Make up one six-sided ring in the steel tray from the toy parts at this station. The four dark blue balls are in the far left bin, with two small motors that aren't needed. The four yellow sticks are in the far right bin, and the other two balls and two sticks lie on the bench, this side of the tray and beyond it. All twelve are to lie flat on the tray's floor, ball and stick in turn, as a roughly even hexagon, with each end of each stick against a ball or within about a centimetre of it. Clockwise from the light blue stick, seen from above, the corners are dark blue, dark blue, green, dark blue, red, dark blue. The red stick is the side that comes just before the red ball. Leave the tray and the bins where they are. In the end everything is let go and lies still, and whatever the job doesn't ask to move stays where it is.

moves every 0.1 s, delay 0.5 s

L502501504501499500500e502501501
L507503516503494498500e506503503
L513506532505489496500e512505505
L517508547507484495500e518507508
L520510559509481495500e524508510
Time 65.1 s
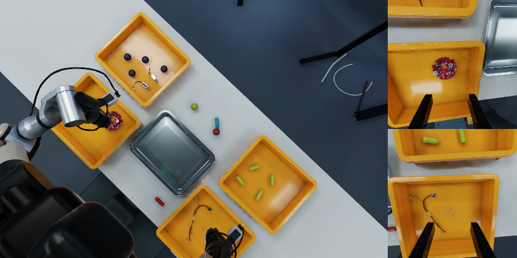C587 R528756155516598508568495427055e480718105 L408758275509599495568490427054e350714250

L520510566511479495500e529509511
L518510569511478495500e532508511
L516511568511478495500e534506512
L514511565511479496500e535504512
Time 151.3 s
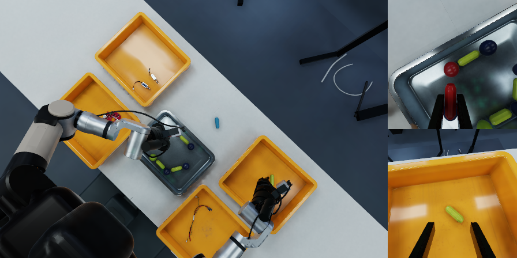C587 R589783203547580537562500421055e512713140 L470784258533594508527499404016e389713268

R504512503 L500506499500501500490
R503511505 L500506499
R503511505 L500505499
R502508503 L500506498
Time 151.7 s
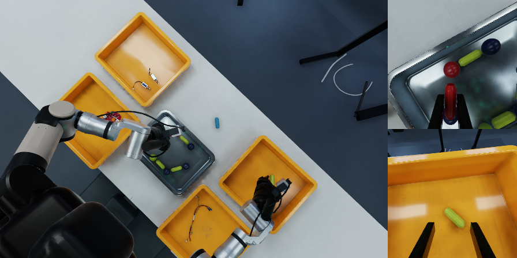C587 R590787204546580538564500423055e513712144 L470786257533594508527499404016e389713267

R501504503 L500506498
R496503501500500499492 L500506498
R490504499500500499492 L500505499
R487505497499499500487 L500505499
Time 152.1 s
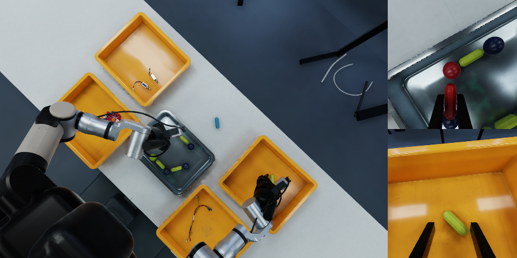C587 R591792205546580539565501424055e514711150 L470788258533594508527499404016e389714267

R488504498499499500491 L500506499
R488501503500500500495 L500506498
R486502505 L500505498
R491501504 L500503499
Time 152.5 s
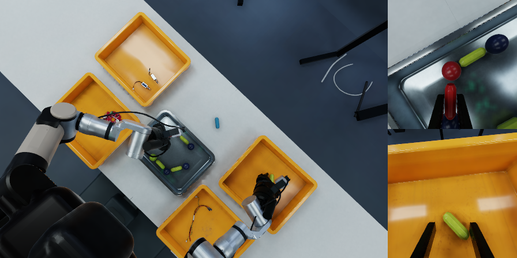C587 R591794206546579539564501423050e513711153 L470790257533594508527499404016e389714266

R503500502 L500504499
R512499502 L500505499
R511499502 L500504498
R508499502 L500503498
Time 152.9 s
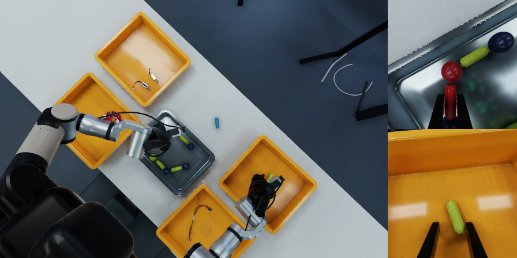C587 R585795206546580539564500424039e511714148 L470793257533594508527499404016e390715265

R507499502 L500504499
R505499502500499499471 L500503499500501500514
R502499502500499499470 L500502499500501500508
R500500501500500500483 L500501498500500500505
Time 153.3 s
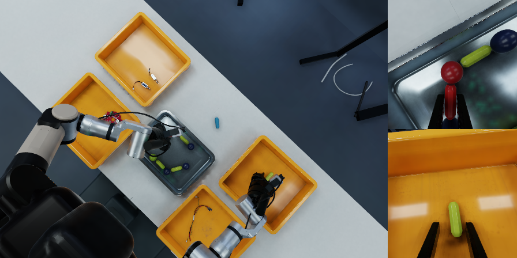C587 R587795207546580539564501424039e511713150 L470794258533594508527499404016e390715265

R500500501500500500493
R500500501500500500493
R500499501500500500493
R498490499 L500491499
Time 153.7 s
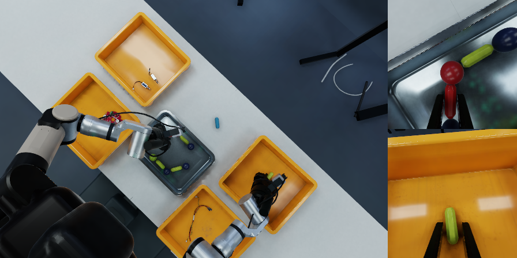C587 R589795208546580539565500424022e513711153 L470795258533594508526499404022e390716265

R496482496 L500482499
R487471494499498499490 L498469508500497500500
R478463496499497500490 L495461515500493500500
R470463501500494499490 L492461524500489501531
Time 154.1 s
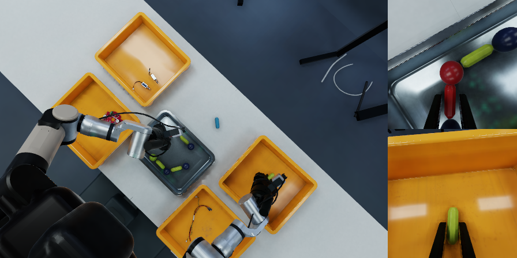C587 R589795208546580539565500424017e513712152 L470795257533594508527499404024e390715265

R466467504500493499490 L489465529499486502531
R462470506500494500490 L487467533500485502519
R463469508500494500490 L487468533500486501500
R462470508500493500490 L486469532499486501500
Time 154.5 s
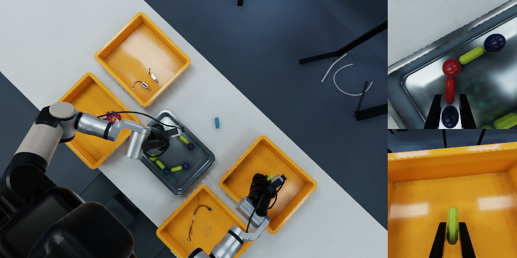C587 R584786208545580540566500425017e511714142 L469786258532594508529499404024e388713267

R463470509500493499490 L486469534499485502500
R467474508500495499490 L488473530500487502500
R471478507500495500490 L490476526500489501500
R484489503 L494487514500494500500
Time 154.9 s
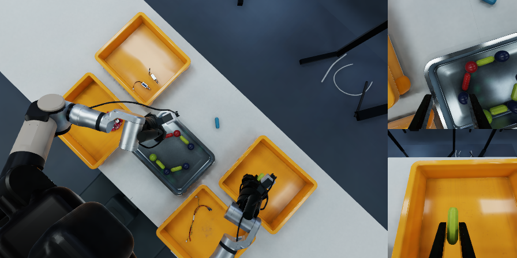C587 R567771211540580544573501432017e508715129 L463771271527595514550499413054e385706274

R496497500 L499495506
R500501498
hold
hold
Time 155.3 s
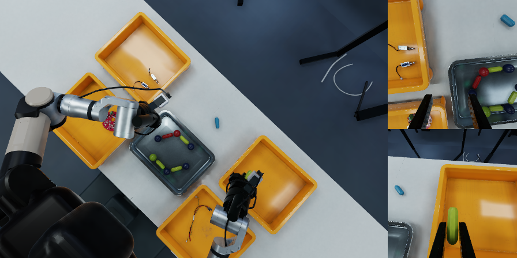C587 R555760214537580548578500438017e506715125 L458761281521596517564499423054e382701277

L495503511499498501500e496494503
L485510533499492501500e489485508
L480510542500490501500e487482508
L487505524500494501500e493490504
L497501505
hold
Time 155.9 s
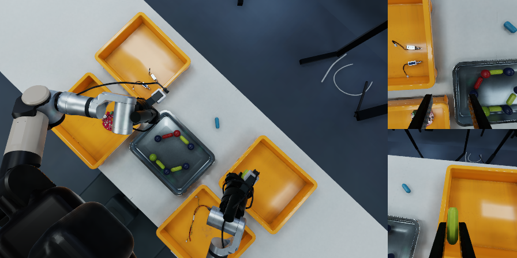C587 R552759215536580548580500439017e506714125 L457759284521596517566499425054e381699278

hold
hold
R497502502e499501502
R488508507499500501490e498503505
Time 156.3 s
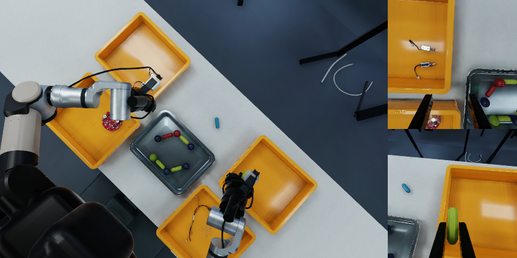C587 R552759215536580548579500439017e506715125 L452762295518597518573499432054e378694281

R475516514498498502490e496506510
R462522521498496503490e495508515
R451527525498496504490e493510519
R441529528497495504490e492511523
R432528530497493503490e490511525
R426525530498491502490e489511527
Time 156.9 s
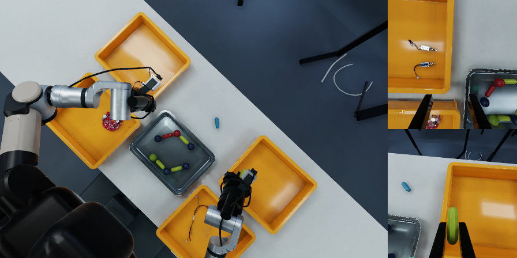C587 R549761216536581547580500439017e506715126 L452762295518597518573499432054e378694281

R422522528499490501490e488510527
R421517525500489500490e487509528
R420513521501488499490e487507527
R424509517502488498490e487506526
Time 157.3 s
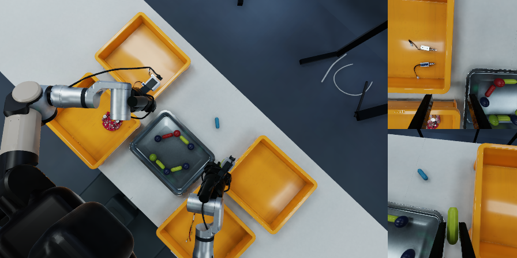C587 R528772226529584546583502444017e503719133 L452762295518597518573499432054e378694281

R429505513503489497490e487504524
R436502509504489497490e488503522
R444501505504490498490e490502518
R456500503504492498490e491501515
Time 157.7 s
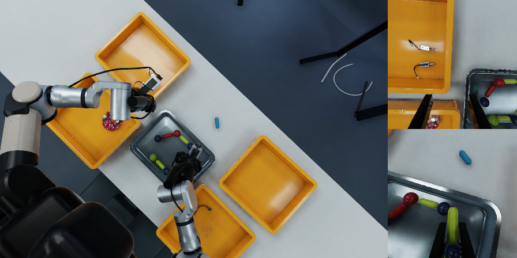C587 R496781237521585548590503456017e498723144 L452762295518597518573499432054e378694281

R468499502503493498490e493501511
R482499501502496499490e496500507
R493499501e499500504
R499499502
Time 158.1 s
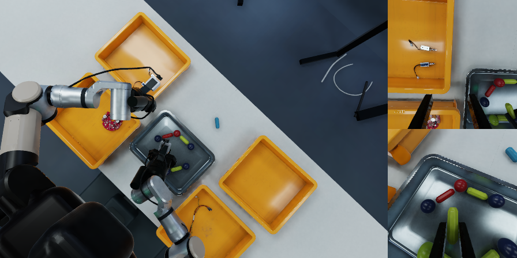C587 R468783241516582555595501470016e493725153 L452762295518597518573499432054e378694281

R500499502
hold
hold
hold
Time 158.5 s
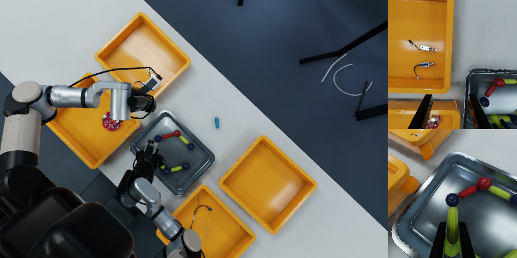C587 R457783241513580559597501477016e491725157 L452762295518597518573499432054e378694281

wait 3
R500505500
R500510500
R499513499
R499513498499501500490
R499513498
R499513499
R499514499
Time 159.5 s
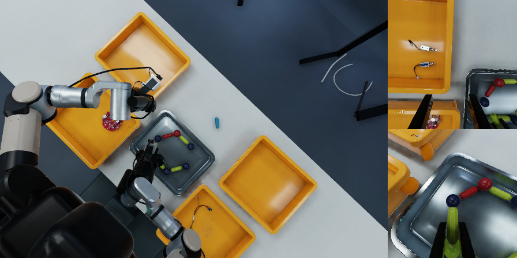C587 R457784242513580559597500477016e491725157 L452762295518597518573499432054e378694281

R499513499
R499510498
R499506499
R499503499500500500514e502498503
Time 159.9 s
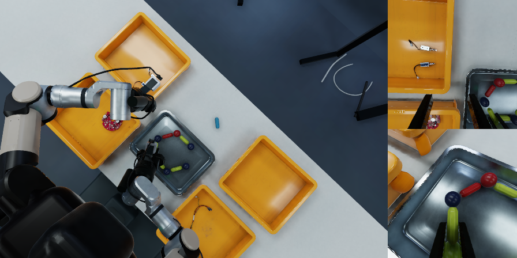C587 R457789242514580558597500476016e489726157 L452762295518597518573499432054e378694281

R499501499500500500509e503498503
R501501499500500500505
R501501499
hold
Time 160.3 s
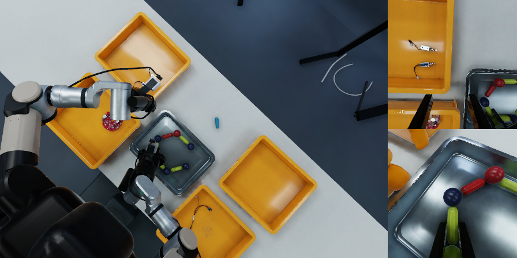C587 R457794242514580558597500476016e488726157 L452762295518597518573499432054e378694281

hold
hold
R501494499
R501488499
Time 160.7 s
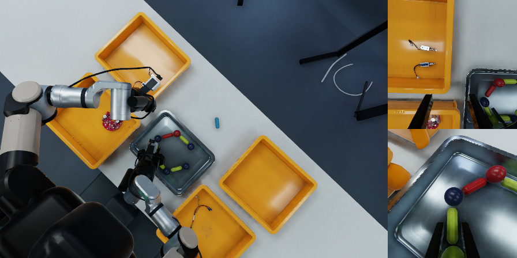C587 R456794242514580559597500476025e488726158 L452762295518597518573499432054e378694281

R501476502
R502468503
R508471506502501500531
R513479507502501499531
R510489504501501499519
R503495502
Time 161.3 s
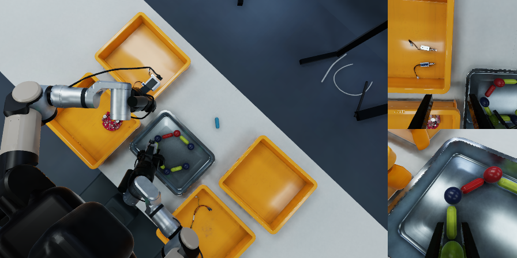C587 R456790241514580558597500476024e490725158 L452762295518597518573499432054e378694281

hold
hold
R513502506499501500500e504497502
R546507520499503498500e515491506
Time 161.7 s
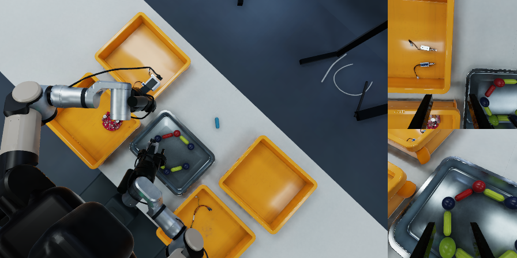C587 R460781243515579559597500475055e493724158 L452762295518597518573499432054e378694281

R589507536500506496500e526483509
R620498544503510496500e533476511
R630482543507513498500e533473510
R616470535509513499500e528475508
R577473522507509499500e517483505
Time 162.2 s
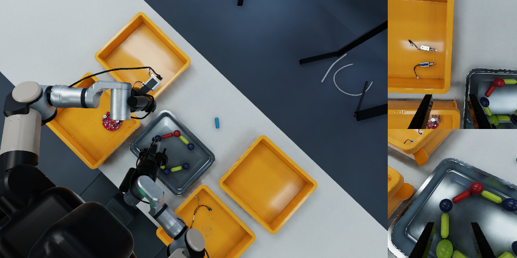C587 R467782246516580558597499474055e497721159 L452762295518597518573499432054e378694281

R531487509503503500500e507493503
R505497502
hold
hold
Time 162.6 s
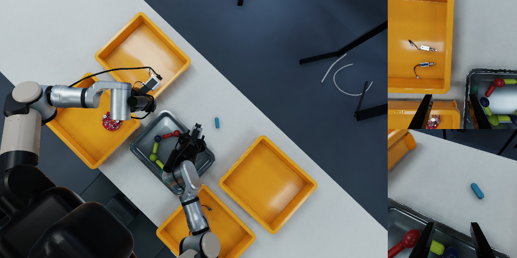C587 R516778262528575560591499459055e507714162 L452762295518597518573499432054e378694281

hold
hold
R501505503
R501510506
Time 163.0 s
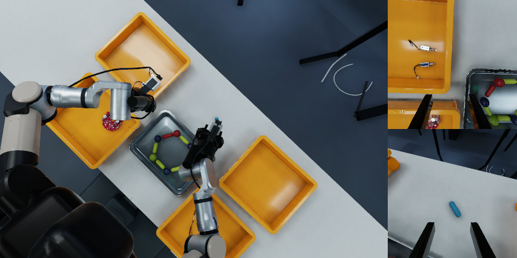C587 R523775264529574561590500456055e510711163 L452762295518597518573499432054e378694281

R500513506
R500513506
R501514506
R501514506
R500513506
R500513506500500499500
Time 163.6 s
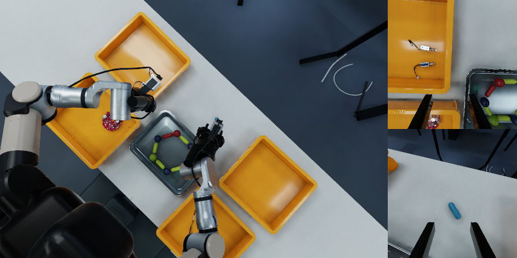C587 R524778265529573561590501456055e509711165 L452762295518597518573499432054e378694281

R500513506
R501514505
R501514505
R501514505
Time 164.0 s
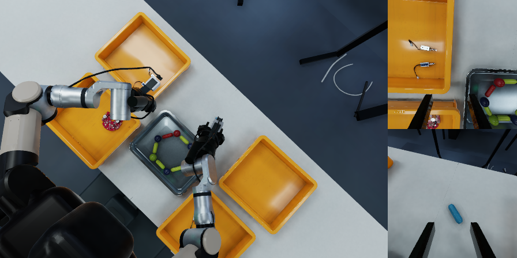C587 R525783267529573561590501456055e506712169 L452762295518597518573499432054e378694281

R500514505
R501513505
R499510504
R499506502
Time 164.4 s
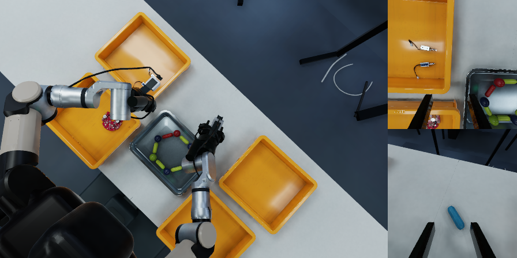C587 R526788270530573561590500456055e502712174 L452762295518597518573499432054e378694281

R494505500500500500492
R489506499500500500492
R486505498500500501487
R487503498500500501491
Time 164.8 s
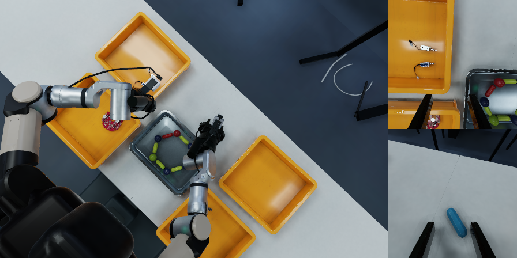C587 R527793271530573561590500456055e498712179 L452762295518597518573499432054e378694281

R498501502500500500495
R508501505
R508500506
R504500506
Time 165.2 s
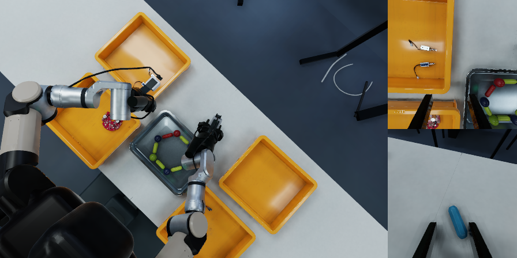C587 R524795271530573561590500456046e495712180 L452762295518597518573499432054e378694281

R503500505
R501499504500500500470
R499500502500500500470
R498501500500500500483
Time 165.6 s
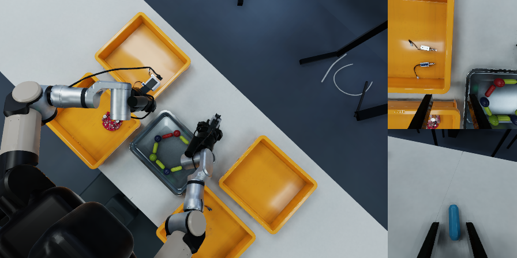C587 R525795272530573561590500456039e494712182 L452762295518597518573499432054e378694281

R498501500500500500493
R499501500500500500494
R500501499499500500494
R497492497
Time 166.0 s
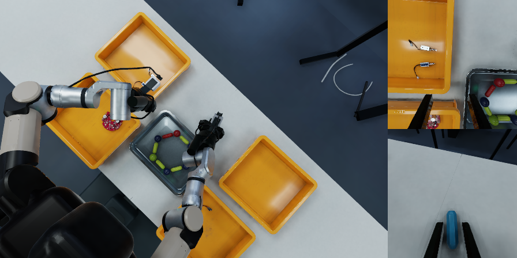C587 R526795274530573561589500455022e492710186 L452762295518597518573499432054e378694281

R496483494
R493471485501498500490e541500460
R488462479501497500490e543495457
R481464471500494499490
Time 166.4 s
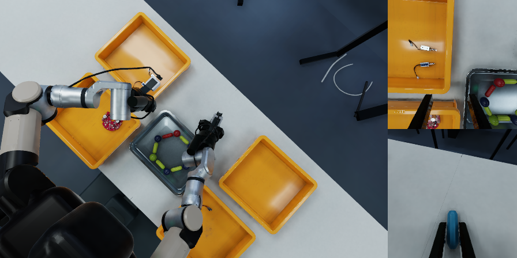C587 R526795274530573561589500455017e493710185 L452762295518597518573499432054e378694281

R477468469500493500490
R479475471499494500490
R482479475500495500490
R489489486
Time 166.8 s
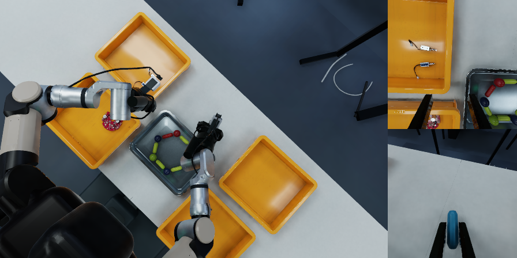C587 R524786270530573562590500456016e503711174 L452762295518597518573499432054e378694281

R498498495
hold
hold
R489509485496499501490e498504493
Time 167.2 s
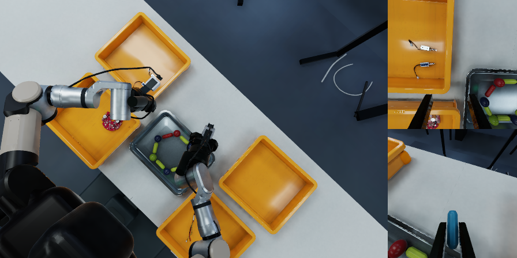C587 R514772258524573564594500465016e514708159 L452762295518597518573499432054e378694281

R465526453488495503490e493512475
R445534428482491506490e489517462
R452525437485492506490e490513467
R478509472494497503490e495506484
R496501494
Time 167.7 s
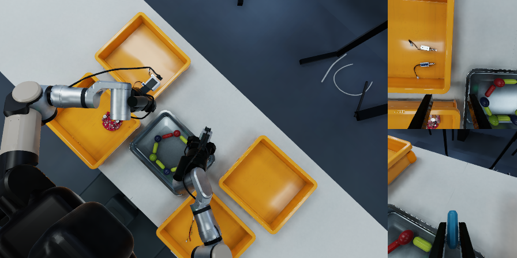C587 R513772256523573564594500466016e515709155 L452762295518597518573499432054e378694281

hold
hold
hold
hold
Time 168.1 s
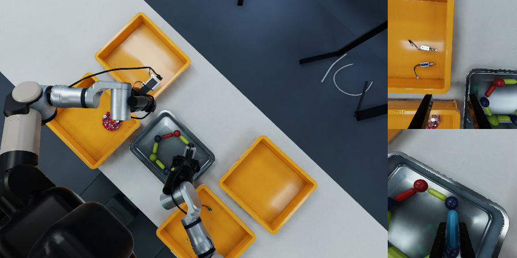C587 R495782233513586550597500475016e512713144 L452762295518597518573499432054e378694281

R501505500
R501511500
R500514500500499500490
R498514499
R498513499
R498514500
R498514500
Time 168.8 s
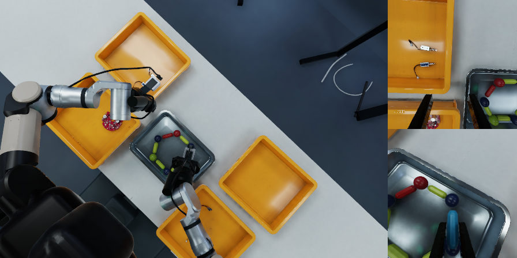C587 R496784233513585550597500475016e511714144 L452762295518597518573499432054e378694281

R498514499
R498510499
R498507500
R498503500500499500514
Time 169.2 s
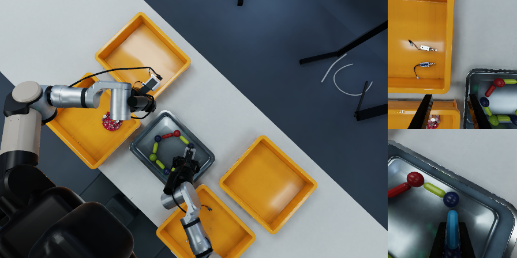C587 R496789233513585550597500475016e509715144 L452762295518597518573499432054e378694281

R498502500500499500509
R499501500500499500506
hold
hold
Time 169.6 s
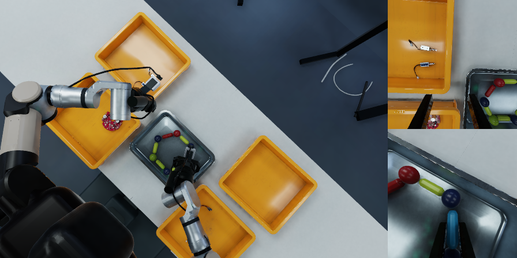C587 R496793233513585550597500475016e508716144 L452762295518597518573499432054e378694281

hold
R499490499
R500480500
R501462502499502500500
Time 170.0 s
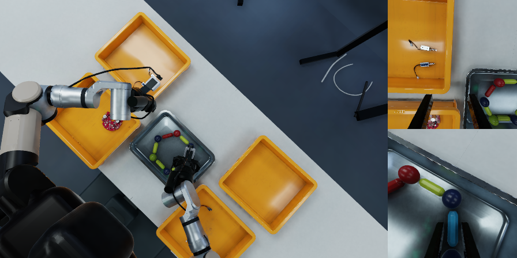C587 R496793233513585551597500476025e508716144 L452762295518597518573499432054e378694281

R503449501498504501500
R506443501499505501530
R511444499498506500530
R515454497498505500518
R519463496499504501500
